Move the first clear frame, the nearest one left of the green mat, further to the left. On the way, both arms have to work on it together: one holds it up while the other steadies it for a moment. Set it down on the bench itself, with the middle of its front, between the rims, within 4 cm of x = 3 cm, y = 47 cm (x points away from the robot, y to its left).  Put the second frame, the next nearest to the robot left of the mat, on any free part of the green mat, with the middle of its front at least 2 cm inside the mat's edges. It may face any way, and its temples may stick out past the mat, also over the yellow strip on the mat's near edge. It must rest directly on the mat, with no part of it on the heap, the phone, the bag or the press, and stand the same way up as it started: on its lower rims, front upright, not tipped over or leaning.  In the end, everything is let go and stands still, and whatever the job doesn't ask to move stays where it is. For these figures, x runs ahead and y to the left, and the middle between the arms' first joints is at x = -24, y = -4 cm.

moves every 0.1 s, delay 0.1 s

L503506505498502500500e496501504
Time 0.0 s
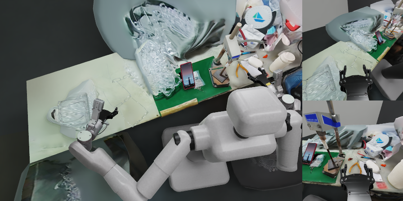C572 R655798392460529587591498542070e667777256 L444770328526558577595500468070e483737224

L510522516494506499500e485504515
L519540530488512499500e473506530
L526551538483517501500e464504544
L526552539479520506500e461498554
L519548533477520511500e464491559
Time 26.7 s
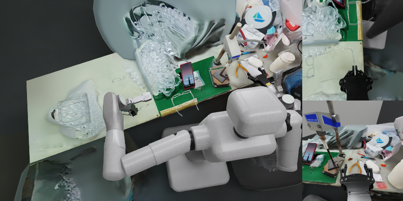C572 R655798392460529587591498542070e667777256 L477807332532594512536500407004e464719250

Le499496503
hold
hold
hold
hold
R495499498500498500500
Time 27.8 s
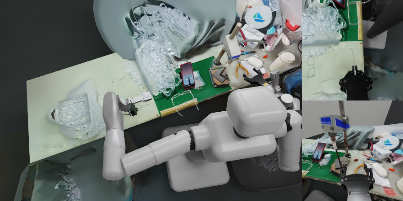C572 R646796389450528582585499553070e669776256 L477807333532594513536500407004e464718251

R470494489500488501500
R465493488501487501500
R466493489501487500500
R465493489500487500500
R466493489500487501500
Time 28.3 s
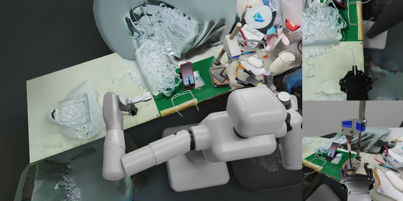C572 R630793384434527570572500569070e673775258 L477807333532594513536500407004e464718251

R465493488501487501500
R465494488501487500500
R466494488501487500500
R466495489501488500500
R465497488500489500500
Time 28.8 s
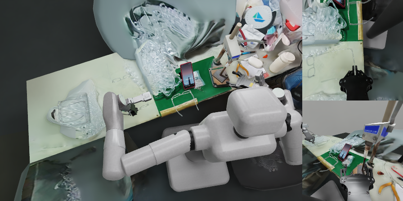C572 R613791378419526553555500583070e678776264 L477807333532594513536500407004e464718251

R464497487500489501500
R478498492501493500500
R479499492501493500500
R471500489500491500500
R466500487500490500500
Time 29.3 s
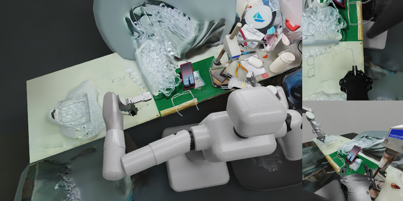C572 R598790372412526540541500591070e679778270 L477807333532594513536500407004e464718251

R479499492500494500500
R478499491500493500500
R470501488500491500500
R465500487501490500500
R479499492501494500500
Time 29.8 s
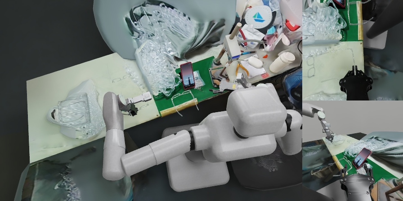C572 R584791367407526527528500596070e678782277 L477807333532594513536500407004e464718251

R478498492500493501500
R471500489500491500500
R465499488501490500500
R478498493501494501500
R477499493500494501494
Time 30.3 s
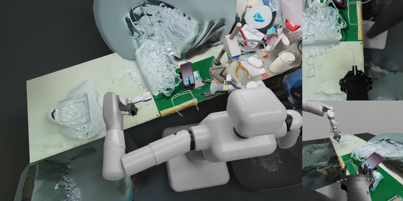C572 R571791362404526514514500599070e675785286 L477807333532594513536500407004e464718251

R470502490500492500494
R464500488500491501488
R478499493500494501488
R477500494500495501488
R470504493500494500488
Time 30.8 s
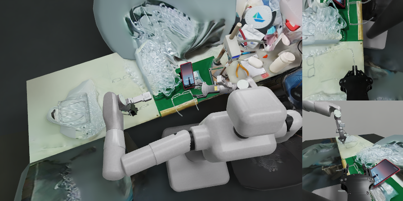C572 R558792357403526502502501600055e669788294 L477807333532594513536500407004e464718251

R464503490500493501488
R477501495501496501488
R477501495501496501488
R470504493500494501491
R463504491500493502495
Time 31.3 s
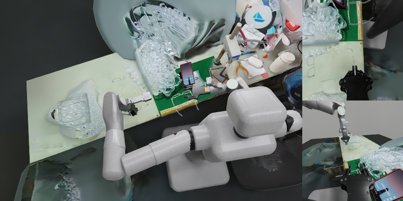C572 R544795354403525493493500600036e661791300 L477807333532594513536500407004e464718251

R476502495500496501500
R477502494500496501500
R470504493500495501500
R464505491500493501500
R477501495500495501500e489498519
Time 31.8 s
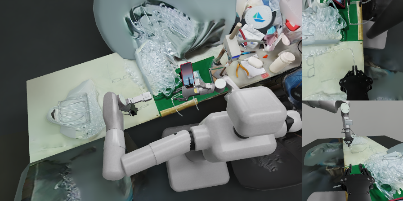C572 R529798350404523484484501599033e650792306 L477807333532594513536500407004e464718251

R476502495500496501500e490496520
R471506493501495500500
R465506491500493500500
R477501495501496501500
R476501495501496501500e486493519
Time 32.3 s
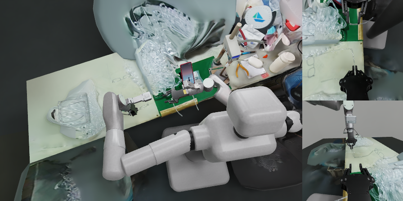C572 R516800347406522476475501597033e641790315 L477807333532594513536500407004e464718251

R469505492500495501500e480490524
R465506491501493500500
R467504492501494500500
R470503492500496501500
R476503492e483489515
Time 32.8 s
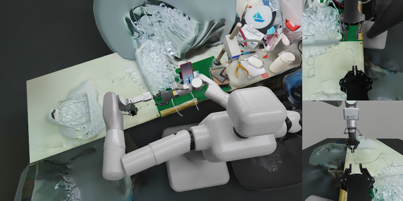C572 R501803343408521468467500594033e630786323 L477807333532594513536500407004e464718251

R482503494500498500500e490489517
R487504496502498499500
R488502497
R489500495
R491501497e496492513
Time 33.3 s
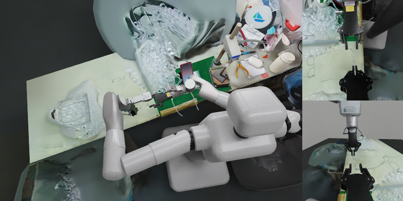C572 R493804341408521466465500594033e624782328 L477807333532594513536500407004e464718251

R493501498
R496502499
R495502498e498492512
R493501497e497489515
R497503500
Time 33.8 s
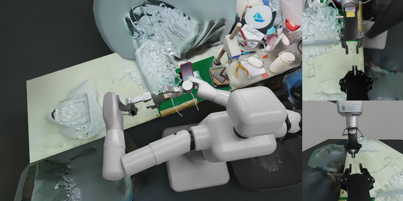C572 R489804339408520466465501594033e623780332 L477807333532594513536500407004e464718251

R499502502501499499494
R500501501500499500494
R500500500500500500488
R499499499500500500488
R500499499500500500488
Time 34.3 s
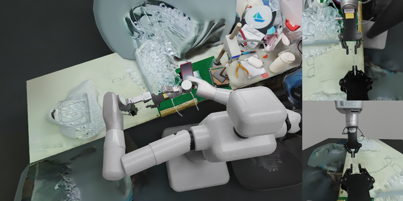C572 R489805339409521465465500594022e623778335 L477807333532594513536500407004e464718251

R500501499500500500489
R500500499500500500491
R500500500500500500493
R500500501500500500495
R500500501500500500495
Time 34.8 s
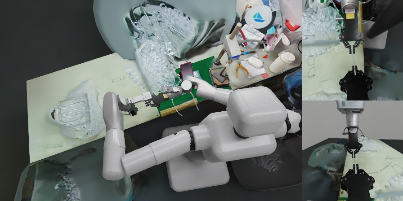C572 R489805339409521465464500593005e623778335 L476806333532594513536501407004e464718251

R500501501500500500495
hold
R500500501500500500504
hold
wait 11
R500500500500500500528
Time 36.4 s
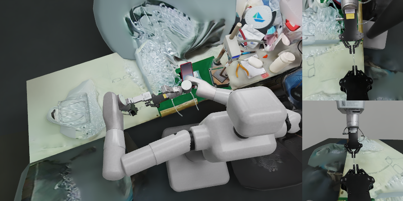C572 R489805339409521465464500593005e622778335 L476806333532594513536500407004e464718251

R500500500500500500528
R500500499500500500520
hold
hold
hold
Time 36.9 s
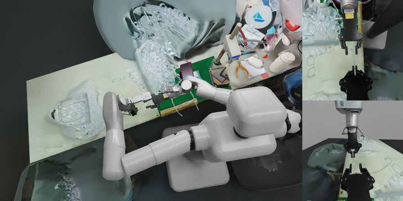C572 R489805339409521465465500594031e623778335 L477806333532594513536500407004e464718251

hold
R506499501
R512498504
R522494509
R528490512
R524492511e526498511
R524486510e527496513
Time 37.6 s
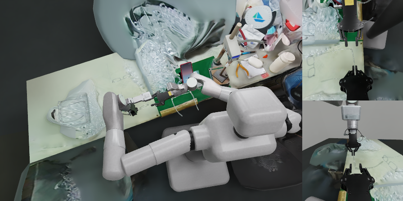C572 R497801342409520465464501593031e631779337 L476806333532594513536500407004e464718251

R528478511
R522479510
R514484508
R506492503
R502497502
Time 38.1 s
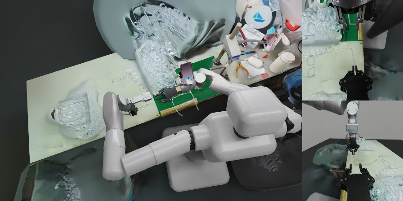C572 R507794346409521465464500593031e641777341 L476806333532594513536500407004e464718251

hold
hold
L495501498
L489503496
L489503496
L489504495
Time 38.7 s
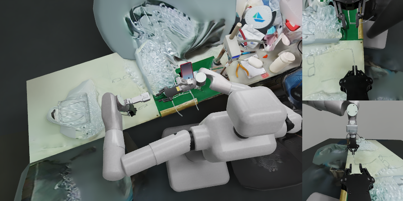C572 R507793346409521465464500593031e642777341 L474807332532594513536501407004e464718250

L487504495
L485504494
L486504494
L486504494
L486504494
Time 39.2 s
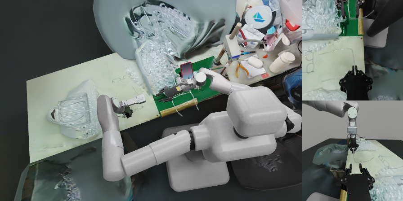C572 R507793346409521465464500593031e642777341 L468809330532594513536501407004e464718250

L486504494e499494504
L486504494e499494505
L485505493
L486505494
L487504495
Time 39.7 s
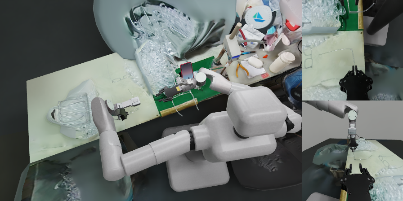C572 R507793346409521465464500593031e642777341 L461811327532594513536501407004e464716251

L487504495
L492503497
L492505497
L491507497
L488508496
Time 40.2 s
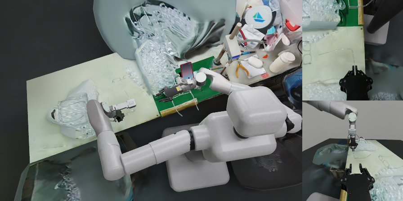C572 R507793346409521465464500593031e642777341 L455813325532594513536501407004e464717252

L489508496
L489507496
L493510497
L497514499e497499509
L499516499e497500510
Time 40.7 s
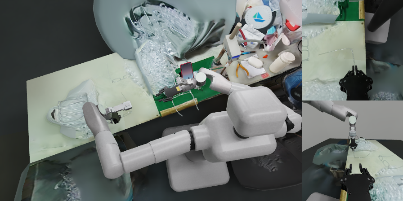C572 R507793346409521465464500593031e642777341 L450817324532594513536501407004e463718254

L500516498
L500514499
L501513499
L500512500
L501511500
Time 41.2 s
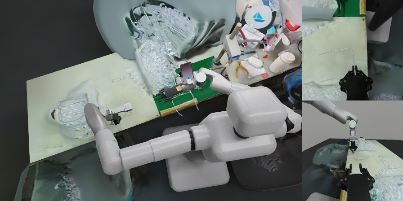C572 R507793346409521465464500593031e642777341 L450824323532594513536501407004e462718258

L501507500
L501505500
L500503500499501500529
L500502500499501500529
L500500501500500500523
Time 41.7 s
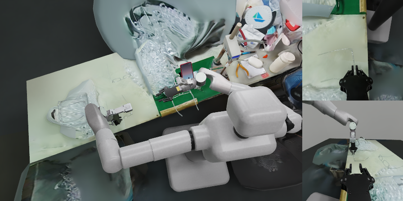C572 R507793346409521465464500593031e642777341 L450826323532594512536500407017e462720259

L500500501500500500506
hold
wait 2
L500494500
L500488500
L500484501
